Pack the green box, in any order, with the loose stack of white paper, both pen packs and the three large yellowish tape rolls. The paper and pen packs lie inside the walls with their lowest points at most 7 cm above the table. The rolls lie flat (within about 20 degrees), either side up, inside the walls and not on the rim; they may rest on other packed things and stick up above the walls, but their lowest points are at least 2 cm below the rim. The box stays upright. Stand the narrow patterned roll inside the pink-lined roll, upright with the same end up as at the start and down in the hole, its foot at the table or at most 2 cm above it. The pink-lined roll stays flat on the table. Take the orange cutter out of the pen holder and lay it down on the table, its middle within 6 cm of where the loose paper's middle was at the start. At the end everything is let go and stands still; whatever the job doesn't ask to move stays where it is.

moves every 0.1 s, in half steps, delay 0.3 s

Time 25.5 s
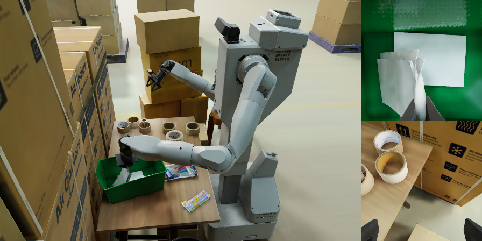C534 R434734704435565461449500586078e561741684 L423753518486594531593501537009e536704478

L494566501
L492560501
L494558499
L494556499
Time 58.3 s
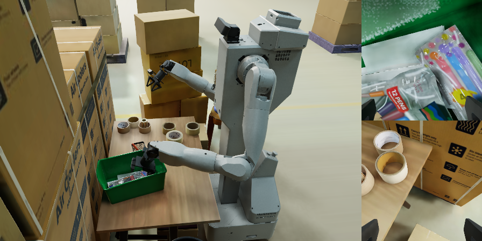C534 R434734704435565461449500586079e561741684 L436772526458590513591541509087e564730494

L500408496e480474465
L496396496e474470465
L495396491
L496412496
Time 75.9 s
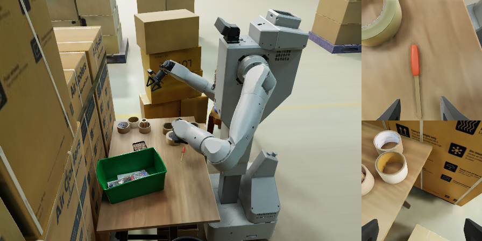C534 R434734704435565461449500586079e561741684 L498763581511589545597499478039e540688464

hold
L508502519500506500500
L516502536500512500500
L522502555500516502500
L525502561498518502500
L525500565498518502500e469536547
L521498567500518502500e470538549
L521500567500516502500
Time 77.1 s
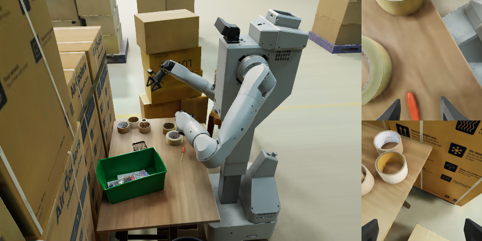C534 R434734704435565461449500586079e561741684 L506764601518589541591501459039e529696477

L521500567500516502500
L533508562498518500500
L527502561498518500500
L512498540500510500500e493526542
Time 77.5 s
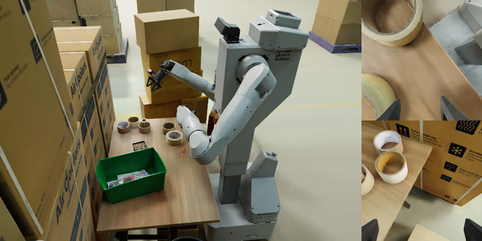C534 R434734704435565461449500586079e561741684 L510764614522590538585502447039e523702488

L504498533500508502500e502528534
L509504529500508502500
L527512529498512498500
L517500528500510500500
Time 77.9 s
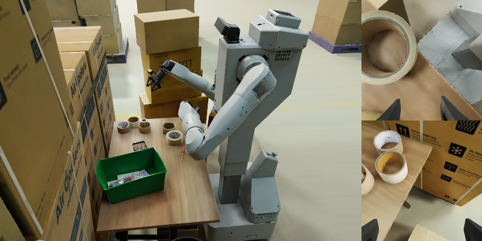C534 R434734704435565461449500586079e561741684 L515764624525590535579501439039e518705499

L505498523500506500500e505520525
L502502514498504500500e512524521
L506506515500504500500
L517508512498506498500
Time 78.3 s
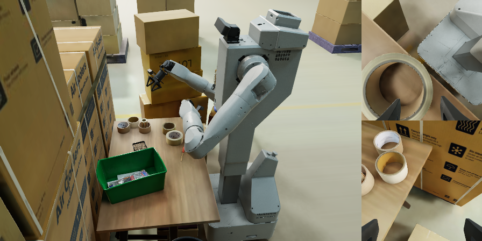C534 R434734704435565461449500586079e561741684 L518765629528590533575501434039e517708504

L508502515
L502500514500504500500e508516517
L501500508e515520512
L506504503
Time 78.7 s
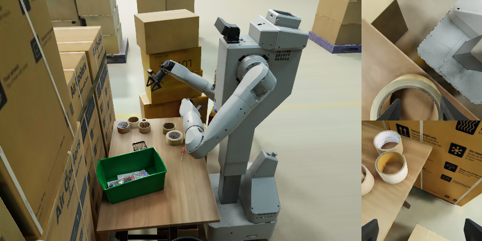C534 R434734704435565461449500586079e561741684 L519765631528591532574500433039e518711507

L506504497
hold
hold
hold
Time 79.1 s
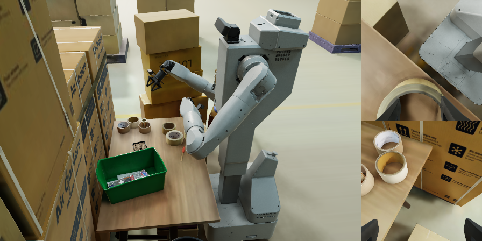C534 R434734704435565461449500586079e561741684 L519765634529590532573501432039e520713509

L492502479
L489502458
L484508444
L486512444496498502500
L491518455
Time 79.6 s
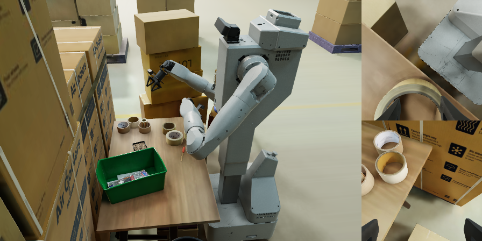C534 R434734704435565461449500586079e561741684 L520765633529590531572501431039e520713509

L494520465
L500528478e526514485
L502534486e529520493
L514542498
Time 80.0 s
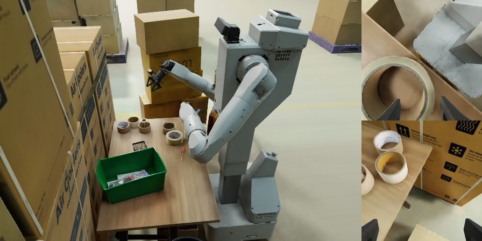C534 R434734704435565461449500586079e561741684 L518768622529591530573500431039e523712500

L522546504
L515544512
L512540517
L510530515
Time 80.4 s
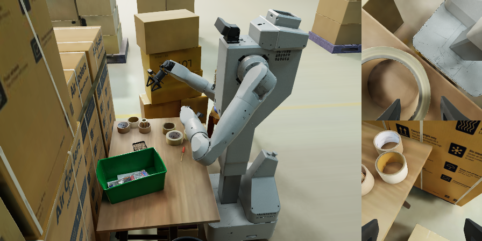C534 R434734704435565461449500586079e561741684 L517773620528591530573500431039e527713499

L509522511e521522512
L506510505500500500461e519518508
L508506503500500498461
L508504501500502498476
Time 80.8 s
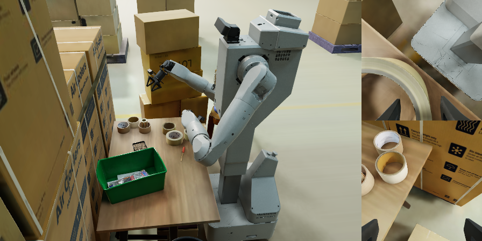C534 R434734704435565461449500586079e561741684 L520781622528591530573500431039e529717501

L504502500500500498481
L502502500500500500481
L500502500500500500481
L500478500
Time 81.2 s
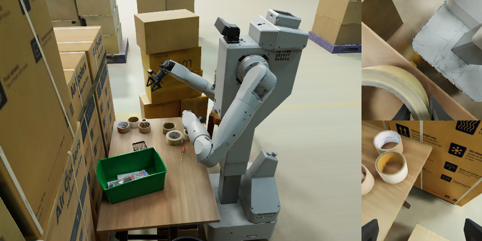C534 R434734704435565461449500586079e561741684 L520782623528591530573501431020e531719502

L500454500
L502430500
L496414504
L490418503
L494430501
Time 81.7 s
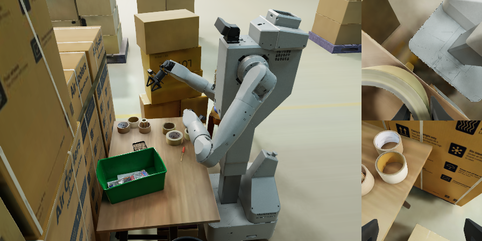C534 R434734704435565461449500586079e561741684 L523778623530591529572499431020e531718502

L498460500
L498484500
L498496498
hold
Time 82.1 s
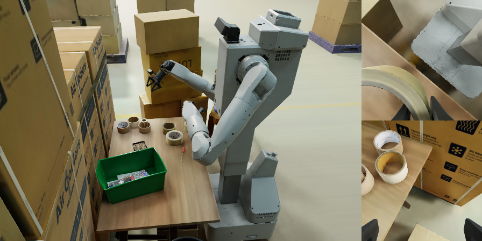C534 R434734704435565461449500586079e561741684 L522764623529591530572500431020e527715501

hold
L500496502
hold
hold
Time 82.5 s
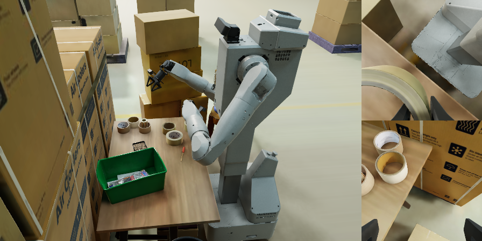C534 R434734704435565461449500586079e561741684 L521763623529591530572500431020e526714500

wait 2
L485494486500496500490
L471488473500492500490
L457484457498486500490
L452484448498486502490
L450484446500486502490
L452484446500486500490
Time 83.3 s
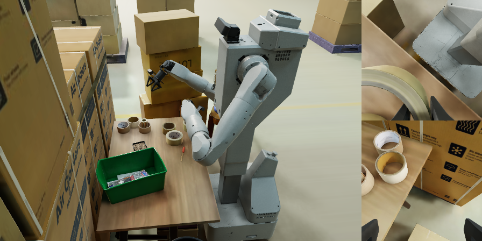C534 R434734704435565461449500586079e561741684 L518761620528591532575500434020e527713497

L452484448500486500490
L452482448500486500490e503466458
L451482450500486502490e501464460
L446480448498486502490
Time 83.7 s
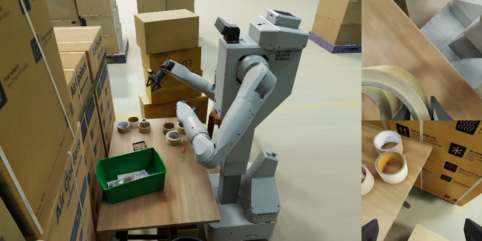C534 R434734704435565461449500586079e561741684 L509757610525591534581499442020e530709489

L444480447500484502490
L448482448500484502490
L450486446498484502490
L450484448498486500490
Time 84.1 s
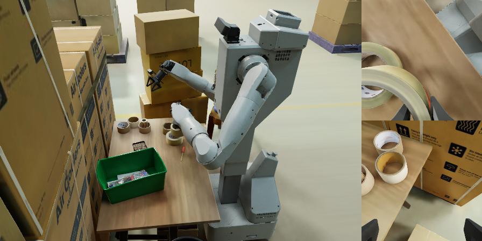C534 R434734704435565461449500586079e561741684 L499753601521591536587499450020e531703482

L448480448500486500490
L448480448500484502490
L450482446498484502490e505466470
L450484446498486500490e503466472
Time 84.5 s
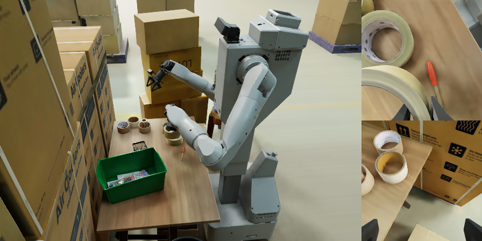C534 R434734704435565461449500586079e561741684 L489749591517591538592499460020e533699476

L442478445500486502490
L444480447500484502490
L448486446498484500490
L450490446498486500490
